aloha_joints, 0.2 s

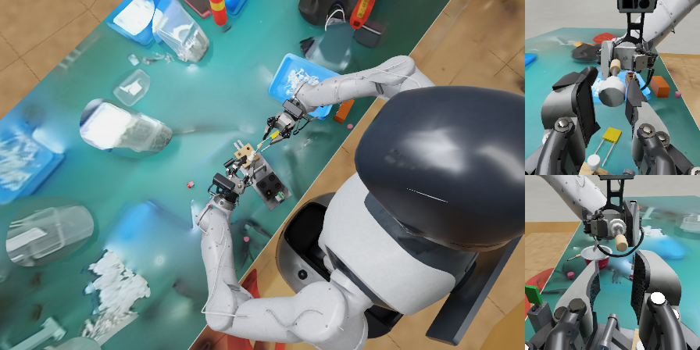R joints -28 -49 -7 -64 -62 -43 -68, 395 -59 240, 0 98 20, 100 0 0, 27. L joints 45 -55 -15 -65 65 -38 61, 396 39 246, 14 -95 27, -99 -13 2, 21. Camera 215 203 1179, 12 -16 -98, -77 -63 1
[0.777, -0.954, -0.258, -1.143, 1.136, -0.669, 1.070, 0.18, -0.486, -0.858, -0.118, -1.119, -1.083, -0.747, -1.185, 0.22]

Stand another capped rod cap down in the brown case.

[0.777, -0.954, -0.258, -1.142, 1.136, -0.669, 1.070, 0.08, -0.478, -0.867, -0.116, -1.113, -1.086, -0.760, -1.184, 0.22]
